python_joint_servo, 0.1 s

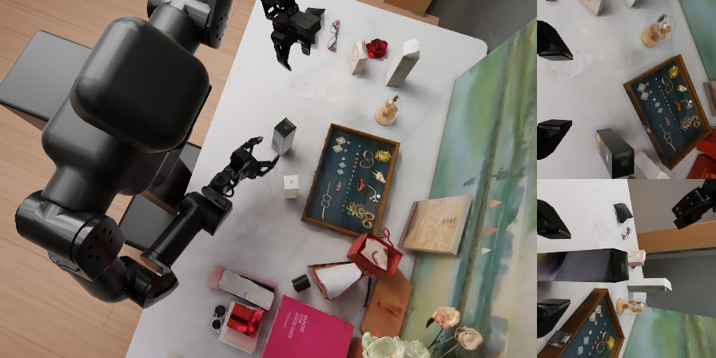R joints -8 -21 84 -91 -17 -4 -13, 191 195 128, 39 88 -28, 91 -42 -6, 72. L joints 3 132 -78 -136 73 -20 2, 178 438 262, 42 -18 -89, -41 -91 -1, 69. Camera 341 -170 1198, -10 24 -96, 92 39 0
right.servo_j([-0.132, -0.367, 1.458, -1.593, -0.303, -0.076, -0.225])
right.gripper.move(0.072)
left.servo_j([0.051, 2.312, -1.366, -2.369, 1.282, -0.349, 0.043])
left.gripper.move(0.069)

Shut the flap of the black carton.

right.servo_j([-0.128, -0.380, 1.462, -1.604, -0.299, -0.077, -0.229])
right.gripper.move(0.073)
left.servo_j([0.048, 2.316, -1.373, -2.351, 1.285, -0.357, 0.026])
left.gripper.move(0.070)
